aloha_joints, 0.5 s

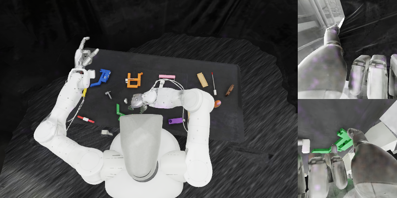R joints 99 -7 -49 86 -90 -16 12, 340 66 70, -12 5 -99, -36 -93 0, 43, tips -49 -70 200, -46 -122 201, -24 -78 98, -3 -82 92, 18 -87 80. L joints 68 -62 14 80 -13 -17 18, 630 296 384, 60 -79 15, 80 57 -19, 95, tips -58 42 199, -60 154 197, -25 75 101, -5 78 96, 15 80 86. Camera 42 -27 1288, 30 1 -96, 2 -100 -1
[1.184, -1.079, 0.250, 1.399, -0.234, -0.304, 0.307, 1.00, -0.058, 0.042, 0.199, -0.060, 0.154, 0.197, -0.025, 0.075, 0.101, -0.005, 0.078, 0.096, 0.015, 0.080, 0.086, 1.729, -0.125, -0.849, 1.505, -1.570, -0.286, 0.217, 0.45, -0.049, -0.070, 0.200, -0.046, -0.122, 0.201, -0.024, -0.078, 0.098, -0.003, -0.082, 0.092, 0.018, -0.087, 0.080]

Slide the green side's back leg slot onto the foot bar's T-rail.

[1.184, -1.079, 0.250, 1.399, -0.234, -0.304, 0.307, 1.00, -0.058, 0.042, 0.199, -0.060, 0.154, 0.197, -0.025, 0.075, 0.101, -0.005, 0.078, 0.096, 0.015, 0.081, 0.086, 1.697, -0.116, -0.818, 1.511, -1.575, -0.260, 0.182, 0.48, -0.049, -0.071, 0.200, -0.046, -0.121, 0.201, -0.024, -0.078, 0.098, -0.003, -0.082, 0.092, 0.018, -0.087, 0.080]
